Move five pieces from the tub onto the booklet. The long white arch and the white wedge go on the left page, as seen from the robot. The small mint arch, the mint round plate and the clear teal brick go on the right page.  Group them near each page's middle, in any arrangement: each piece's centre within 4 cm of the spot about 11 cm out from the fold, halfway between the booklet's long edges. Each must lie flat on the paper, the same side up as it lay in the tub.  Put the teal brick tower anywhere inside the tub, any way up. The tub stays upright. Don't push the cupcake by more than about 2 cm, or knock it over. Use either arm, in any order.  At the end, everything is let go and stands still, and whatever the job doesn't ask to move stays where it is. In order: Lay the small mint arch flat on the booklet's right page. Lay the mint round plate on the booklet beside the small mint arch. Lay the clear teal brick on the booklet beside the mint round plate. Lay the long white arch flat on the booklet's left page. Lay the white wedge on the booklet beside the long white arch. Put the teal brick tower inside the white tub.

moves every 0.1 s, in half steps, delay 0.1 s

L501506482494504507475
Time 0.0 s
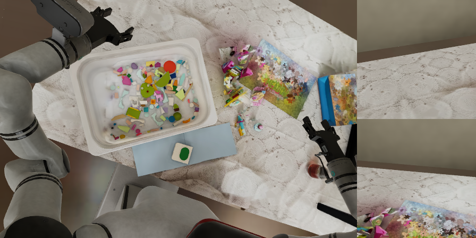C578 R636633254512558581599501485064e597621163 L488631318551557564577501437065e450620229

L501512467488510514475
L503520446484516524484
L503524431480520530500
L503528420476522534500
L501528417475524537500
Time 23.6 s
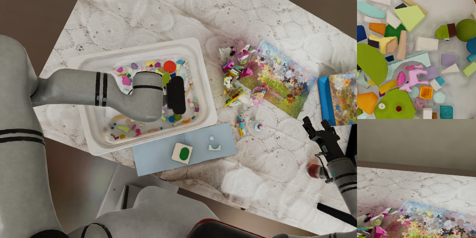C578 R636633254512558581599501485064e597621163 L504676265501600500505500400024e452584267

L508508499499500498500
L508510499
L504510500501500497500
L504510500
L502512499
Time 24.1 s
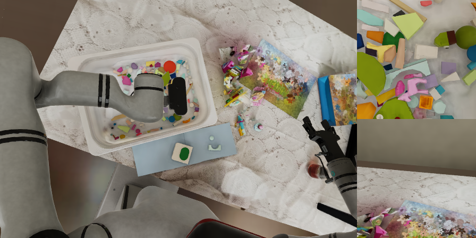C578 R636633254512558581599501485064e597621163 L506678265503600500505500400024e452586267

L502512499
L499512498
L499512498
L499514498
L499514498
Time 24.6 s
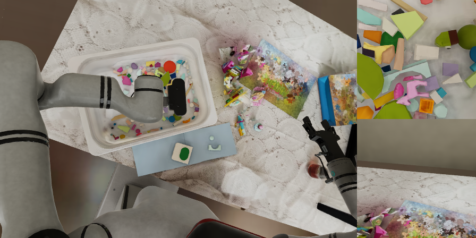C578 R636633254512558581599501485064e597621163 L507681265503600500505500400024e453587266

L499510498
L500508500
L498506501
hold
L500500500
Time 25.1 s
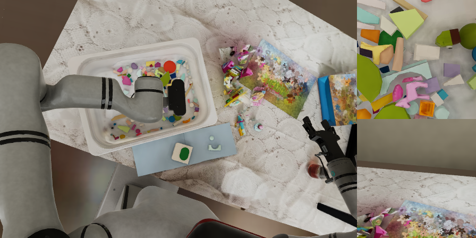C578 R636633254512558581599501485064e597621163 L507683265503600500505500400023e453588266

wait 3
L498502501500500500495
L496504500500500500495
L497502499500500500494
L497502497500500500494
L497502497500500500494
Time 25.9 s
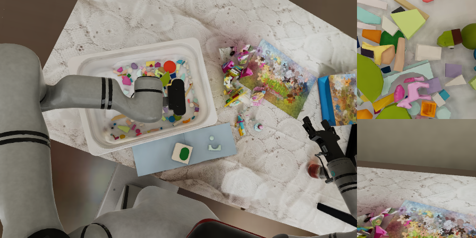C578 R636633254512558581599501485064e597621163 L507683265504600501505501400017e453588266

L497500499498500501494
L497500499498500501495
L497500499500500500495
L497500499500500500495
L497500499500500500507
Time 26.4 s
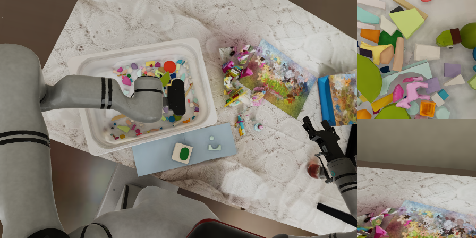C578 R636633254512558581599501485064e597621163 L507683265504600500504500400014e453588266

hold
hold
L497496499
L498492496
L499470498
